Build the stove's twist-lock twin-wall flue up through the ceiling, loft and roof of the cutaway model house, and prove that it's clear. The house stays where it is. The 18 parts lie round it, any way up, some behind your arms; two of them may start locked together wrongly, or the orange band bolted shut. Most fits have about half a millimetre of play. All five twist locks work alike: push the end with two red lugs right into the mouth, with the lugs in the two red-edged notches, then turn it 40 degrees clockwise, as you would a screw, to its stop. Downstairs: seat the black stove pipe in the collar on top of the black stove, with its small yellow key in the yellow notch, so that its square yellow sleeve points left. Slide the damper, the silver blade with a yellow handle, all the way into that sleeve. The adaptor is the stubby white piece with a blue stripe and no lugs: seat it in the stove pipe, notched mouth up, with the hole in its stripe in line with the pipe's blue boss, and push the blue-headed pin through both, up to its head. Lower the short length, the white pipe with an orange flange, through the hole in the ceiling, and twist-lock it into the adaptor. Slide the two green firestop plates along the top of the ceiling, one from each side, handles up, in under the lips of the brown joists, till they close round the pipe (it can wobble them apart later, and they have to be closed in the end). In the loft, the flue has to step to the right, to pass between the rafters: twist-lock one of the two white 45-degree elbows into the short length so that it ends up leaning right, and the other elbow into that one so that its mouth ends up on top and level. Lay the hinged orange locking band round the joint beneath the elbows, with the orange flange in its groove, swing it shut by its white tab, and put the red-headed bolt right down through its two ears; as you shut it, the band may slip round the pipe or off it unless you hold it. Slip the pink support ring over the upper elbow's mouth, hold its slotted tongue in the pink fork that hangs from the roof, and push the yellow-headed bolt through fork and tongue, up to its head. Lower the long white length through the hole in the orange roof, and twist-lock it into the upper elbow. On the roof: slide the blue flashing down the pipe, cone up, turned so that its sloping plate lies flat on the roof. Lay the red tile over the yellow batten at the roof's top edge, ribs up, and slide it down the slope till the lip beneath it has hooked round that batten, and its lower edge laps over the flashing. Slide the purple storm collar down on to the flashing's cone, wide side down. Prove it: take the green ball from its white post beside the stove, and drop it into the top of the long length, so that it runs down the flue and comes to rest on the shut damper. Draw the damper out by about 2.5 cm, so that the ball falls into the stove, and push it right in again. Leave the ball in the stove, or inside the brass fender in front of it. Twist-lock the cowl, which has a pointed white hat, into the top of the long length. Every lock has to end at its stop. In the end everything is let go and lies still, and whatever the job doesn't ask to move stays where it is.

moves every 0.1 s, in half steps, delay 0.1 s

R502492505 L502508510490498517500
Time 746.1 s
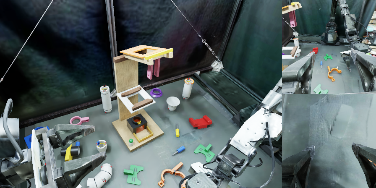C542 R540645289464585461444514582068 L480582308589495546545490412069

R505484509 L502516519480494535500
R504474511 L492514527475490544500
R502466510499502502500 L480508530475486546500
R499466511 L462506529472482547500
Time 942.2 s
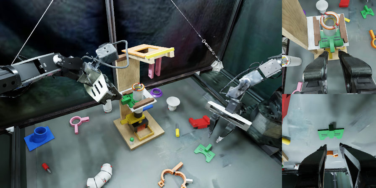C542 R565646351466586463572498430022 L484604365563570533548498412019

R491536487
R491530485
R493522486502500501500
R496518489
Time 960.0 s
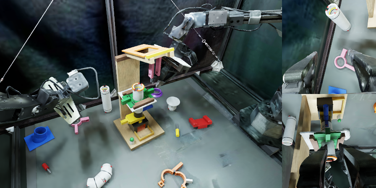C542 R511605379460587473553498415020 L446619374527558577558554439060

R494492513 L510530454506526501500
R498496508 L520540432497534497500
L528558405490544498500
L534568383485548500500
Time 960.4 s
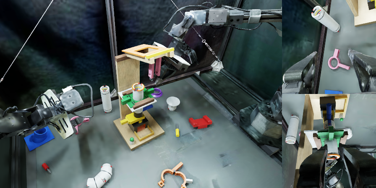C542 R511604380458587474552499415020 L449625363543556571548553430060

L535568375479546497500
L528570372473540496500
L522568371469538497500
L514564370466534498500
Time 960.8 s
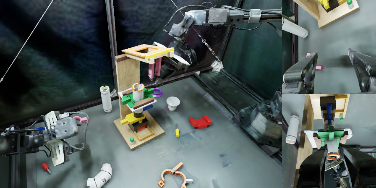C542 R511604380458587474552499415020 L455635342560562550529542414060

L511562366463532499500
L505552379467526500500
L500548390469522501500
L496538412473516501500
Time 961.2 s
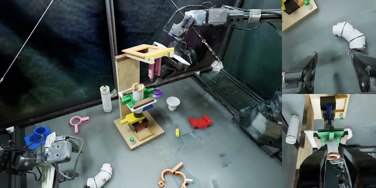C542 R511604380458587474552499414020 L457642323567569528513526404060

L495530429478512501500
L496522452484506501500
L495516472488502501500
L497512483493500501500
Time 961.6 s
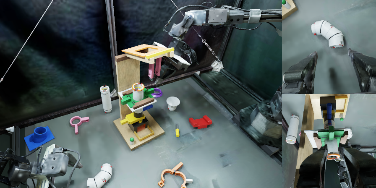C542 R511604380458587474552499414020 L457645315568571519508519402060

L498512486494500499500
L497512488494498499500
L497512488493498501500
L498510490
